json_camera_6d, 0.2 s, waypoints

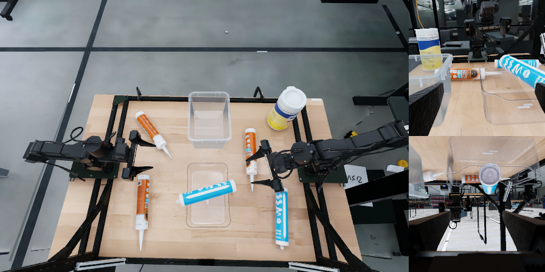R 172 128 745, -90 30 33, 15 89 -42, 80. L -199 77 771, 100 5 1, -4 93 -37, 80. Camera 920, 0 -40 -92
{"right": {"position": [0.172, 0.128, 0.745], "rotation": [0.420, 0.332, 0.845, 0.147, 0.893, -0.424], "gripper": 0.080}, "left": {"position": [-0.199, 0.077, 0.771], "rotation": [0.024, -0.374, -0.927, -0.042, 0.926, -0.375], "gripper": 0.080}}

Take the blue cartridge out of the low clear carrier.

{"right": {"position": [0.130, 0.148, 0.742], "rotation": [0.592, 0.219, 0.775, 0.189, 0.898, -0.398], "gripper": 0.080}, "left": {"position": [-0.199, 0.077, 0.771], "rotation": [0.025, -0.374, -0.927, -0.043, 0.926, -0.375], "gripper": 0.080}}
